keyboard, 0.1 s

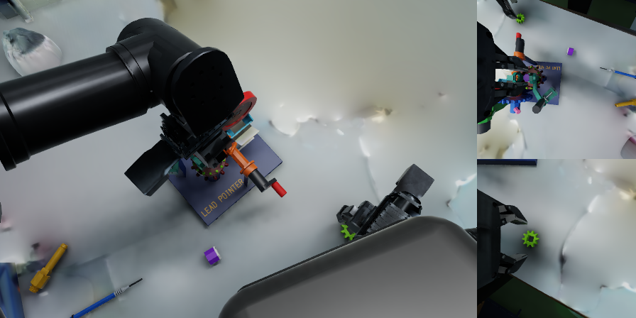R 255 854 64, 0 100 1, 74 0 -68, 68. L -57 698 191, -1 100 0, -70 0 72, 25. Camera 907, 0 97 25, 100 0 0

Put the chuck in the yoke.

L> r7 s1 x1
